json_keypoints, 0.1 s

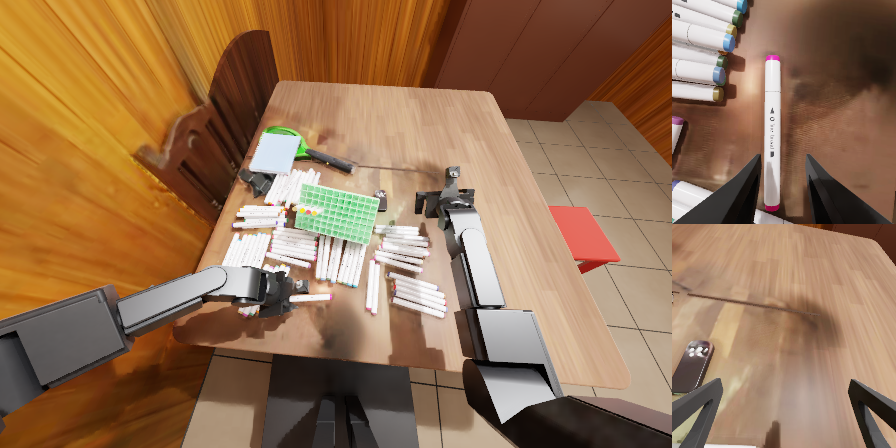R 612 -277 144, 85 -11 -51, -4 -99 15, 99. L 328 134 46, 0 -46 -89, -100 -5 3, 35. Base. Camera 220 23 646, 50 0 -87, 0 -100 0
{"right": {"points": [509.9, -263.9, 204.7, 614.6, -218.1, 134.8, 610.1, -335.9, 152.5]}, "left": {"points": [327.8, 188.6, 152.4, 300.0, 132.2, 46.5, 355.3, 135.2, 44.8]}, "base": [0.0, 0.0, 0.000]}

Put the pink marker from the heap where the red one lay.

{"right": {"points": [509.9, -263.9, 204.7, 614.7, -218.2, 134.9, 610.2, -335.8, 152.6]}, "left": {"points": [326.5, 196.3, 178.8, 297.7, 140.7, 72.7, 353.3, 143.9, 70.5]}, "base": [-0.1, 0.0, 0.001]}
